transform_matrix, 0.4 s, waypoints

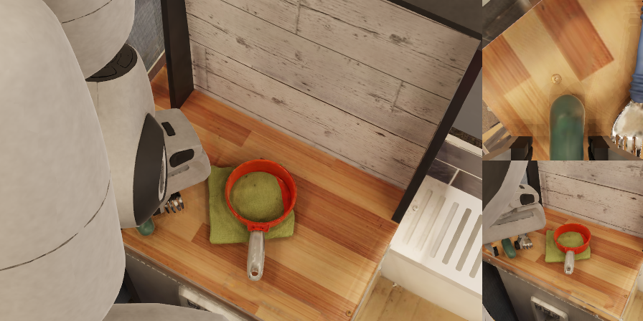R 225 143 18, -14 -8 -99, 83 -55 -8, 43. Camera -13 -144 875, 39 22 -90, 49 -87 0
matrix: 0.538 0.831 -0.143 0.225 0.831 -0.551 -0.078 0.143 -0.144 -0.077 -0.987 0.018; gripper: 0.043

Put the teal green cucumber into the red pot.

matrix: 0.541 0.832 -0.127 0.228 0.832 -0.551 -0.066 0.147 -0.125 -0.070 -0.990 0.017; gripper: 0.033
